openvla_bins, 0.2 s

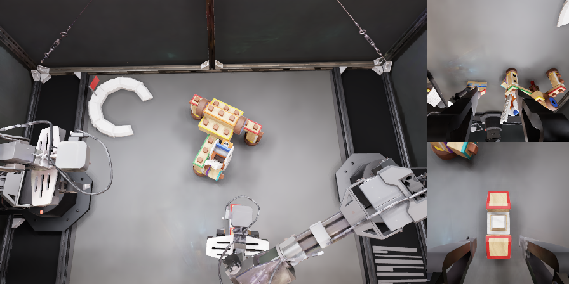R 60 243 829, 2 -19 98, 100 4 -2, 54. L -275 68 656, 41 26 87, -7 -95 32, 45. Camera 925, -1 -31 -95

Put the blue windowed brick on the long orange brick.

128 128 128 128 128 128 250 125 130 135 129 130 130 204
